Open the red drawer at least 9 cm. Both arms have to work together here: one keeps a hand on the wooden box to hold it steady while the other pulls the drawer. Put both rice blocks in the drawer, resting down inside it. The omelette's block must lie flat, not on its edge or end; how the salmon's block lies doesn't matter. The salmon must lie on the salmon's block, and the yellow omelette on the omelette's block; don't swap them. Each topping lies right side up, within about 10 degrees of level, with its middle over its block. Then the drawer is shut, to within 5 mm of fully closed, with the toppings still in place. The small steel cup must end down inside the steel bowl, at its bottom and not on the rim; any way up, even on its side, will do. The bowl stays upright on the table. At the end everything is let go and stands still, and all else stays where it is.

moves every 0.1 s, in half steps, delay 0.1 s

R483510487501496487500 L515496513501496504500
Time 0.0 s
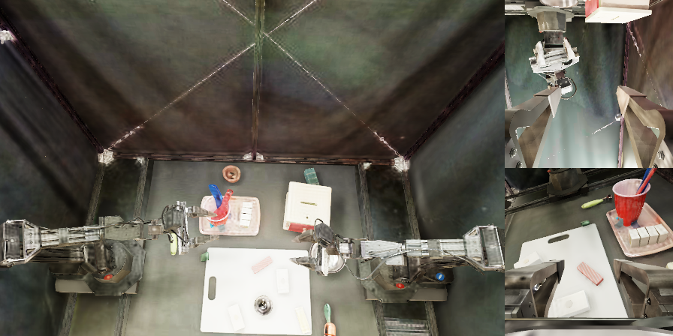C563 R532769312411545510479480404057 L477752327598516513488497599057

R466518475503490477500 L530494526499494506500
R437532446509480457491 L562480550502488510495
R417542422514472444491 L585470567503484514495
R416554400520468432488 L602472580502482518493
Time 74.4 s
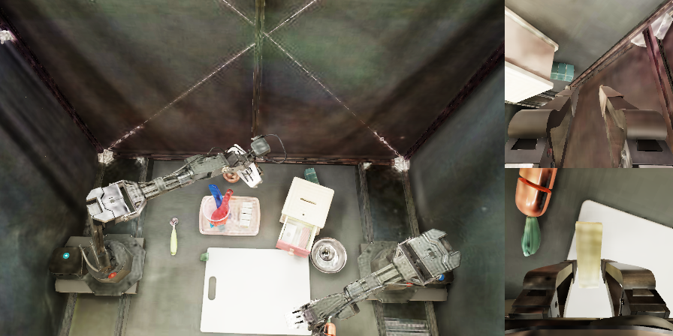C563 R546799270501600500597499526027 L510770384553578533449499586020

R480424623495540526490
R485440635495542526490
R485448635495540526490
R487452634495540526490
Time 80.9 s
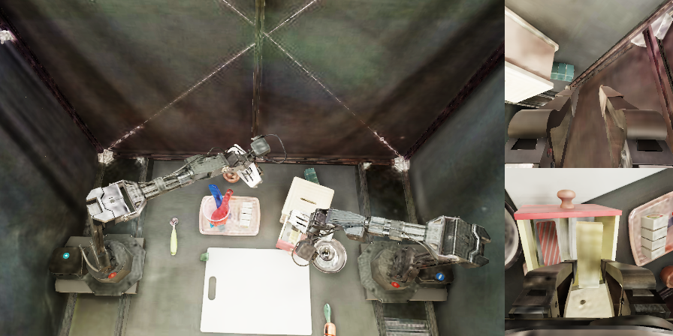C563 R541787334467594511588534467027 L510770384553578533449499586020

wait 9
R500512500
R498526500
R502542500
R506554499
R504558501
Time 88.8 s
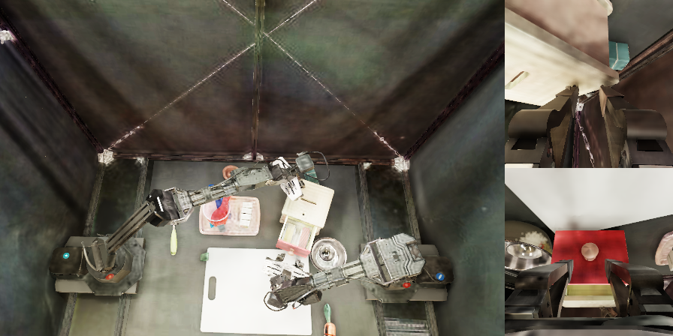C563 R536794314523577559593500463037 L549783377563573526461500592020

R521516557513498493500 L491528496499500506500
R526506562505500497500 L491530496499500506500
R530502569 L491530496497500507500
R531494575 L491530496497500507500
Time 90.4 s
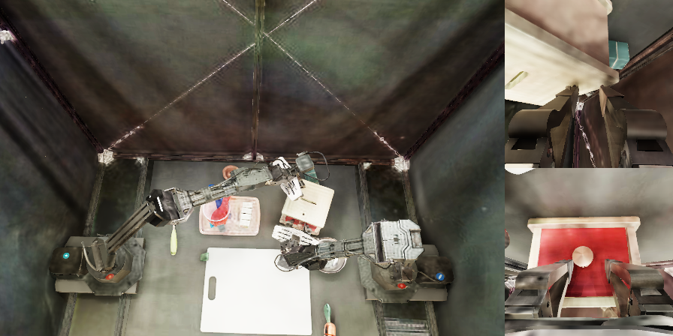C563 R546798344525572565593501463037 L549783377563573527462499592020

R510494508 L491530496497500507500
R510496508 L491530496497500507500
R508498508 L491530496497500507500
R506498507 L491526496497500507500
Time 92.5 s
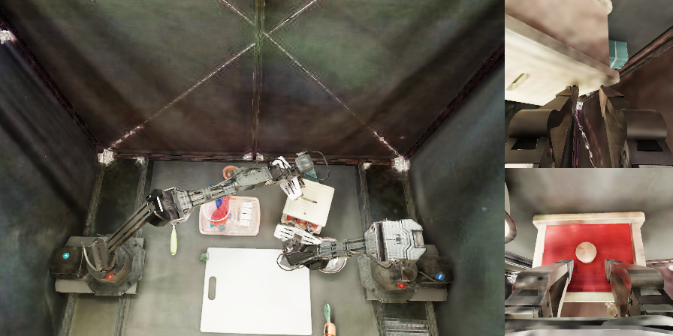C563 R549796343528570565592499461039 L549783378563573527461499592020

R503432421499494504514 L468448485497500505522
R524418431499494504511 L449416473498500502522
R531432448498494502511 L446408471502500498527
R528452461498494500506 L451414474503500493516
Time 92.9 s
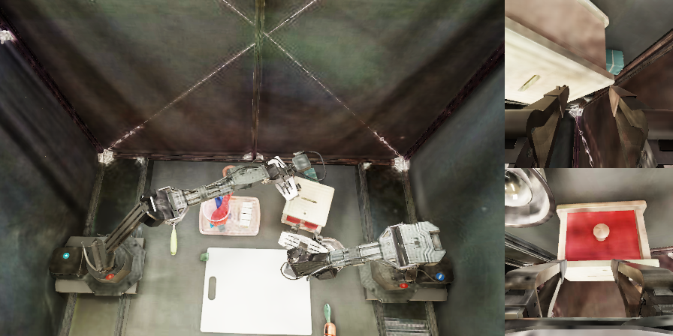C563 R552785335527570566592501462053 L542778375559577525461499592044

R514476470 L470446484501500496509
R501492477498494498500 L486466493
R494500481498494498500 L497476497
R494502481498494498500 L500476498
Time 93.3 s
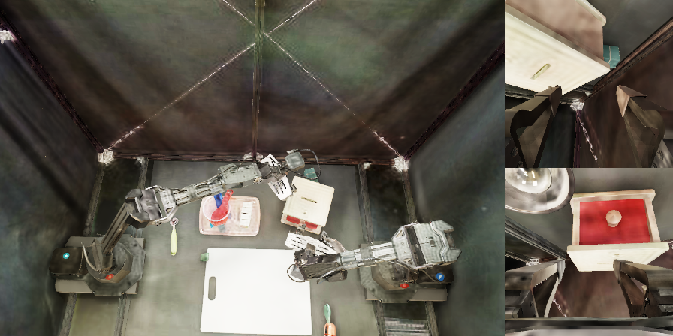C563 R555780333527570566592501461057 L538772373559577525461499592056

R494504481498494500500 L500474498
R492504481498494500500 L499482496
R493502485 L500488498
R494502491 L502494500
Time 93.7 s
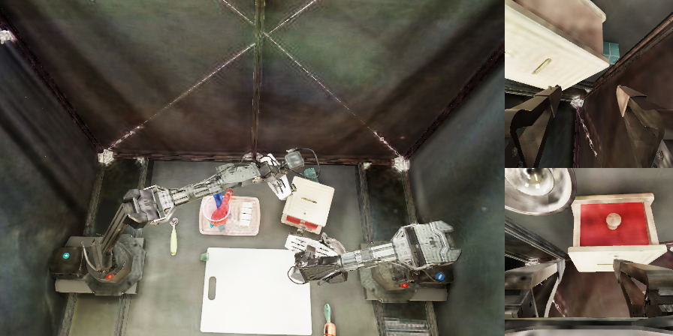C563 R555780331526571566593500463057 L537770373560576526461499592056

R495502497 L502496500
hold
hold
hold
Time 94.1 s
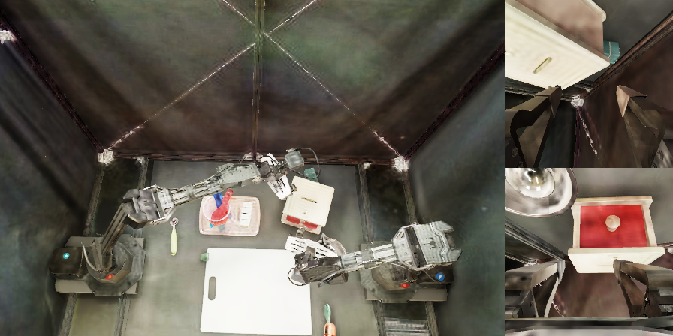C563 R555780331525571566593500464057 L537770373560576526462499592056

hold
hold
hold
hold
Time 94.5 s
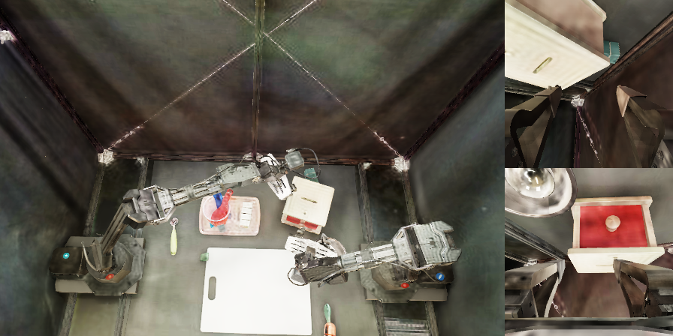C563 R555780331525571566593500464057 L537770373560576526462499592056

hold
hold
hold
hold
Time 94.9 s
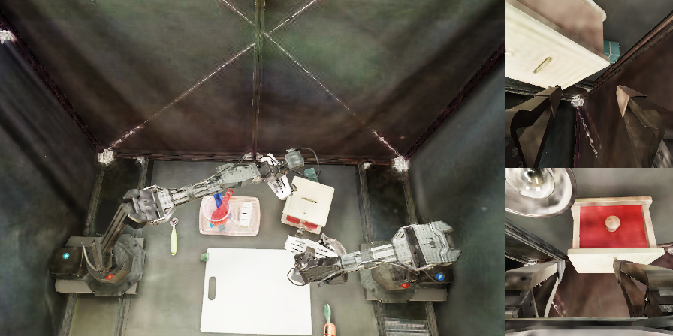C563 R555780331525571566593500464057 L537769373560576526462499592056

hold
hold
hold
hold
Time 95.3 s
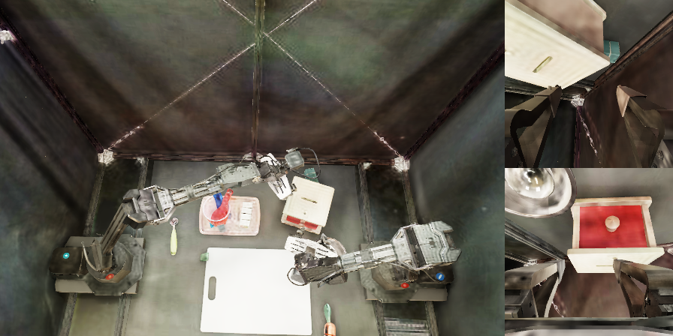C563 R555780331525571566593500464057 L537769373560576526462499592056

done
